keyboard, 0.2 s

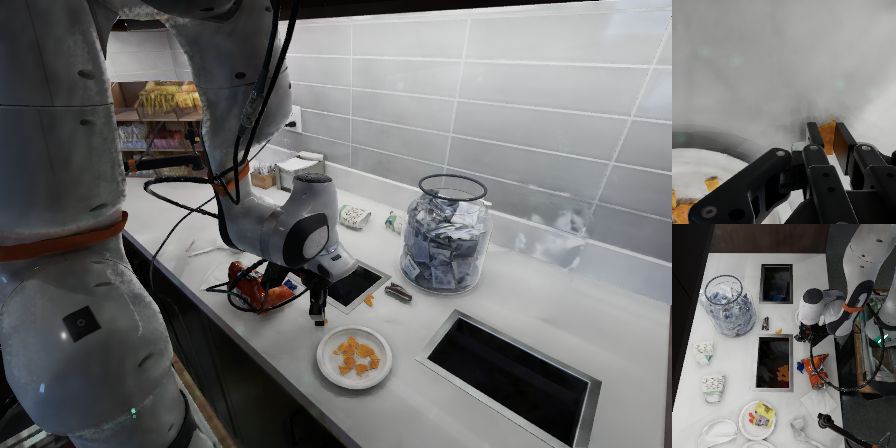R -43 561 547, 0 100 0, 6 0 100, 16. Camera 574, -1 50 87, 100 1 0

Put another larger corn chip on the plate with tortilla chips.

> r3 w1
